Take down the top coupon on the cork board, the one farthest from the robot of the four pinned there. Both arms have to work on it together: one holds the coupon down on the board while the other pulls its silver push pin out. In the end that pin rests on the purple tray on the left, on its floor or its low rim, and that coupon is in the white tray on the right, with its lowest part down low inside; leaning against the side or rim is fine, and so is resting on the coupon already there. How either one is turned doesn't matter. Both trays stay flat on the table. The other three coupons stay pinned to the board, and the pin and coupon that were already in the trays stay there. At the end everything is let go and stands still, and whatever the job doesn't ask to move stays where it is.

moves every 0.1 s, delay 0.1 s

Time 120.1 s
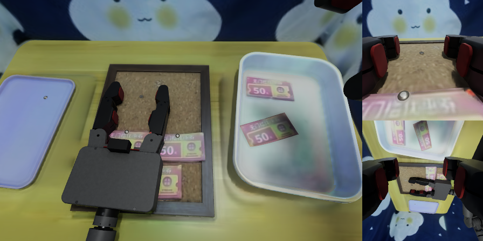C565 R550539296476597509496509400106e563435220 L472604323509506599599506491106e398574200

hold
L499501500
L498502500
L499501500500499499460
L500500500500499499460
L501500500500500500460
L500500500500500500460
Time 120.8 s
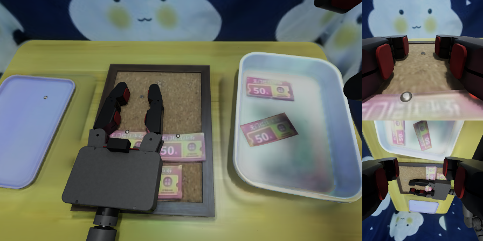C565 R550539296476597509496509400106e563435220 L471604324508505600600505492044e399574200

hold
L500499500500500500478
L500500500500500500489
hold
hold
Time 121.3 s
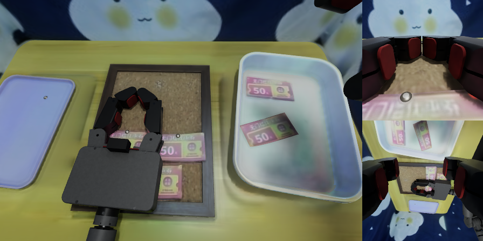C565 R550539296476597509496509400106e563435220 L471604324508505600600505492002e399574200

L500500500500500500506
L500500500500500500505
hold
hold
hold
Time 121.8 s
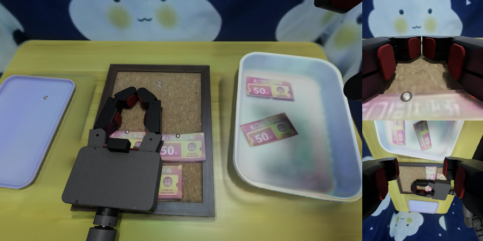C565 R550539296476597509496509400106e563435220 L471604324508505600600505492002e399574200

hold
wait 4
L500498500
L500496500
L500496500500500501540
L500496500500500501540
